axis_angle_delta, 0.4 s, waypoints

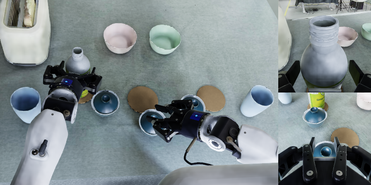R 368 6 103, 54 61 -58, 74 -67 0, 43. L 518 213 121, 88 -24 -42, -26 -96 0, 87. Camera -2 208 861, 49 -19 -85, -11 -98 15

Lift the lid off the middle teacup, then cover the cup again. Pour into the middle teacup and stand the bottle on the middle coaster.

right position: -0.5 -0.9 -0.3; rotation: 0.07 -0.21 -0.98 0.3; gripper: 4.4
left position: 0.0 0.0 0.0; rotation: 0.72 -0.53 0.45 0.1; gripper: 8.8
